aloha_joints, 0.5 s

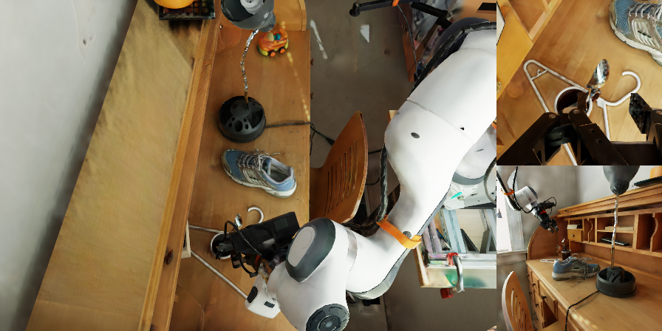R joints 7 26 33 -104 -60 107 -42, 593 239 240, 37 -56 -74, -91 -39 -16, 43. Camera 574 453 1052, 3 -44 -90, -100 -3 -2
[0.130, 0.456, 0.573, -1.815, -1.047, 1.873, -0.740, 0.50]

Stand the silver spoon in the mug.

[0.130, 0.457, 0.573, -1.807, -1.046, 1.867, -0.743, 0.51]
